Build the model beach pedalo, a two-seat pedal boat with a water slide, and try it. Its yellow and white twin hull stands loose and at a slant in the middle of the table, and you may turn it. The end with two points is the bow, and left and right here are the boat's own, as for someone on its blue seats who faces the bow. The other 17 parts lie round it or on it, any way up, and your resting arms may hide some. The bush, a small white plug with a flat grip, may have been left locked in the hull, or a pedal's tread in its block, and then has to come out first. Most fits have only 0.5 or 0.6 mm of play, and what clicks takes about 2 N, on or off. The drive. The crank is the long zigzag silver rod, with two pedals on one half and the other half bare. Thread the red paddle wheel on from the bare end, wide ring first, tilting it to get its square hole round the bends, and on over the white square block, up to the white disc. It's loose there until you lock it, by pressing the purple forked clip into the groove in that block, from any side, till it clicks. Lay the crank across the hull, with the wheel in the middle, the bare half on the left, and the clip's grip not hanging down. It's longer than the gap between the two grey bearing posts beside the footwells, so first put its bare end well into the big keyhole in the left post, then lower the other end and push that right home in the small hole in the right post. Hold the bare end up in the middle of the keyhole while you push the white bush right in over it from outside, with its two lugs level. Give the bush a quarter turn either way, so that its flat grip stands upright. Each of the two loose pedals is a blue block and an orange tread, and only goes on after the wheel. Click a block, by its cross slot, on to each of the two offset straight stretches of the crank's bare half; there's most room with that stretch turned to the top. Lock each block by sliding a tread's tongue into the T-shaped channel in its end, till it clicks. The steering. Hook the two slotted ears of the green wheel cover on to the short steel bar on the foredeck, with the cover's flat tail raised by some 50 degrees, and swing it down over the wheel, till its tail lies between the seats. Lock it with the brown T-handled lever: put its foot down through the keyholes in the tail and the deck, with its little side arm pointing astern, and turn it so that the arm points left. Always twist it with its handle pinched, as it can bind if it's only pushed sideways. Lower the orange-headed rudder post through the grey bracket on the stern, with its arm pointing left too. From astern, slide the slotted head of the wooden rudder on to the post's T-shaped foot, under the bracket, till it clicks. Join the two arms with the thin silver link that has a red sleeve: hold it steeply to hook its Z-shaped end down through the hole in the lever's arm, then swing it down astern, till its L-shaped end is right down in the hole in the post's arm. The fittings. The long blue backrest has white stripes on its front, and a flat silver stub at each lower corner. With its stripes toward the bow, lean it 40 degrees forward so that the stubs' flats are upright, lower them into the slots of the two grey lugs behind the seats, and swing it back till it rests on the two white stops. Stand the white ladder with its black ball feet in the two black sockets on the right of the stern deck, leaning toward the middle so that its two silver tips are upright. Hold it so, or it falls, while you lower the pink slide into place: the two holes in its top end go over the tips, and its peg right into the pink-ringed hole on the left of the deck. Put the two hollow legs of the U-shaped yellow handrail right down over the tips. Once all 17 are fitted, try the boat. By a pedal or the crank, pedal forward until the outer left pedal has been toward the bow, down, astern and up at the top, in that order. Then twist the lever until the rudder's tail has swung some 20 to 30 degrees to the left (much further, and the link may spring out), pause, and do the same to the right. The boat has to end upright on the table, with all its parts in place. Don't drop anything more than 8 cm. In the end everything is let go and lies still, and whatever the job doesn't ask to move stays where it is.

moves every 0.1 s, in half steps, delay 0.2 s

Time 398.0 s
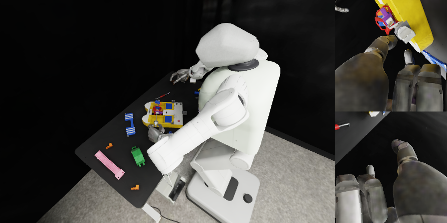C548 R516691501432553450541471414056e615607502 L481716406503549587402517494025e500636311

R519512504514490497500
R519512504514490497500
R519514504514490497500
R522516502516488496500
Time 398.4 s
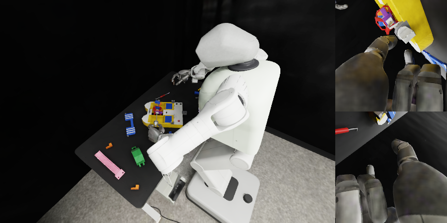C548 R520695501437561451548480415056e615606502 L481716406503549587402517494025e500636311

R520514503516488496500
R520512503514490497500
R520512503514488497500
R523514504514488497500
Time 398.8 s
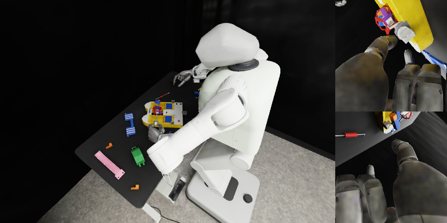C548 R525698502444569453555489417056e615605502 L481716406503549587402517494025e500636311

R523514504514488497500
R511508502508494499500
R511508502508494499500
R520512503511490496500
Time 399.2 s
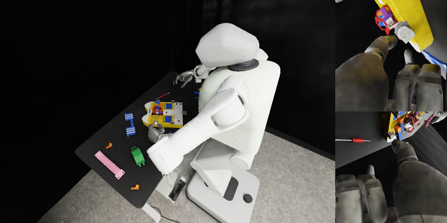C548 R529701503449574456561495421056e616605502 L481716406503549587402517494025e500636311

R523514504513488495500
R521512505514488497500
R513508501510492498500
R516508503509492496500
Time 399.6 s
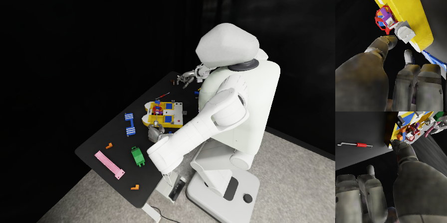C548 R534704503455579459567500426056e615604502 L481716406503549587402517494025e500636311

R521512505511490496500
R522512507513490495500
R523512504513488495500
R516508503510492498500
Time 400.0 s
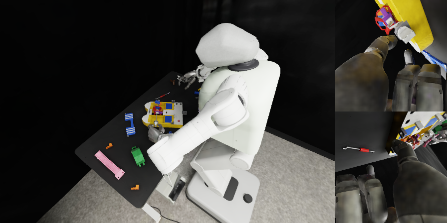C548 R538706504460584463572504431056e615603502 L481716406503549587402517494025e500636311

R516508503508492499500
R521512505511490496500
R524512506513488495500
R524512506513488495500e513502499
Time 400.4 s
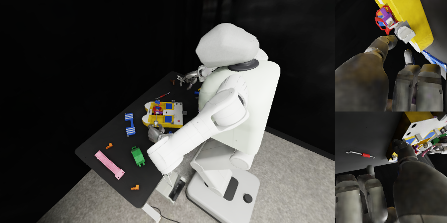C548 R542709505465587467577507437056e615602502 L481716406503549587402517494025e500636311

R517508504509492496500e517504500
R519508506507494497500
R522510507509490496500
R524512508511490496500
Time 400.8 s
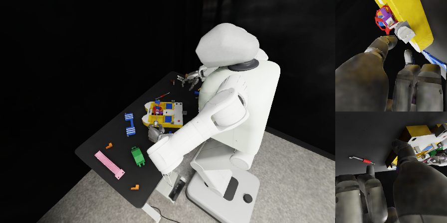C548 R546710506469590471581509442056e616602502 L481716406503549587402517494026e500636311

R524510506513488495500
R519508506511490496500
R517508506509492496500e517504500
R522510507509490496500e523506500
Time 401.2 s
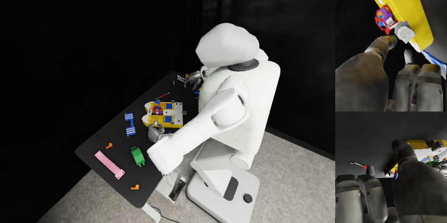C548 R552713507475594477586511451056e616602502 L481716406503549587402517494026e500636311

R527512509511490496500
R526510507511490496500
R519508506509492496500
R520508507509492496500e519504499
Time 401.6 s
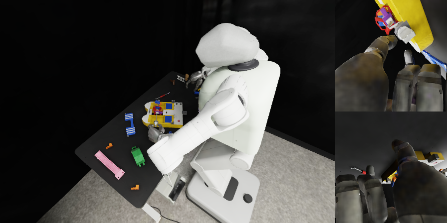C548 R557715509479596483590512459056e619602502 L481716406503549587402517494026e500636311

R523508509509490496500e525506499
R525508510509492496500
R520508507509492496500
R517506506507492497500
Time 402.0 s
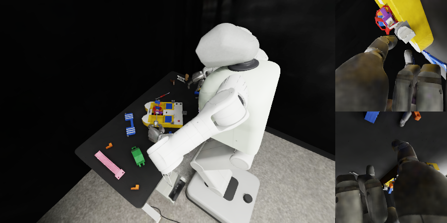C548 R562717510483598489593512466056e621602502 L481716406503549587402517494026e500636311

R517506506507492497500e521506499
R510504505504496499500e527508498
R510504505504498499500
R512504504506496498500
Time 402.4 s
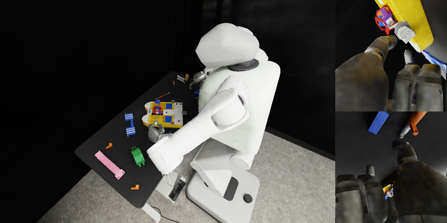C548 R565718511485599492595512471056e622602502 L481716406503549587402517494026e500636311

R512504504504496499500
R510504505504496499500
R510504503504496499500e522508496
R508502503504496499500e525508497
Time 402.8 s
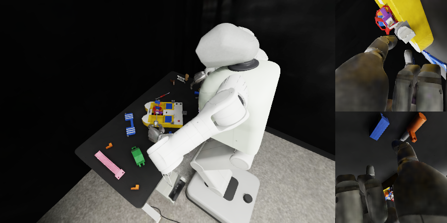C548 R567719512487599495596512474056e625603501 L481716406503549587402517494026e500636311

R512504504
R508502503502498499500
R507502502502498499500
R505502502502498499500
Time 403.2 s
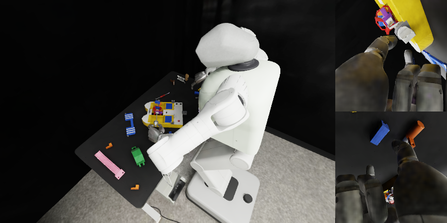C548 R569720513488599497597511477056e627604501 L481716406503549587402517494026e500636311

R505502502504498499500
R507502502e516506498
R505502502502498499500e518508497
R507502502502496499500
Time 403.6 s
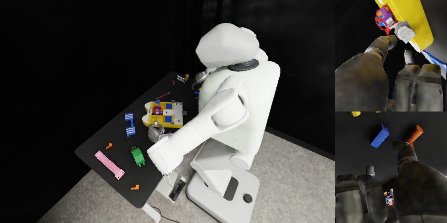C548 R570720514488599499597511478056e628604501 L481716406503549587402517494026e500636311

R507502502
R507502502502498499500
R507502502
R505502502502498499500
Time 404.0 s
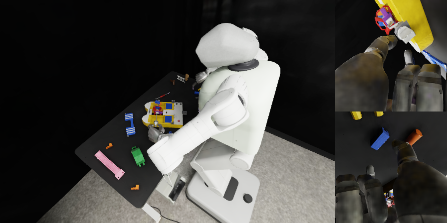C548 R572721514489599500597511481056e630605501 L481716406503549587402517494026e500636311

R505502502
hold
Re510504498
Re510504498
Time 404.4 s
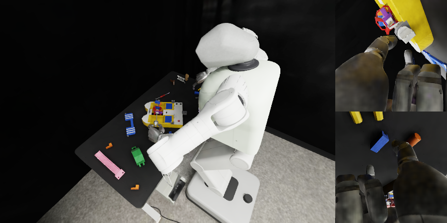C548 R572721514489599501598511481056e630605501 L481716406503549587402517494026e500636311

hold
hold
hold
hold
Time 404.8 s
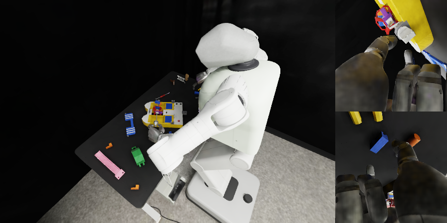C548 R573721514489599501598511482056e631605500 L481716406503549587402517494026e500636311

hold
hold
hold
R498508501501498497489
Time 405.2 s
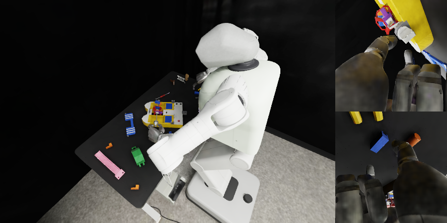C548 R572721514489599501598511481056e631605500 L481716406503549587402517494026e500636311

R498514501501498497489
R497516499500500500495
R497516499500500500500
R498514501
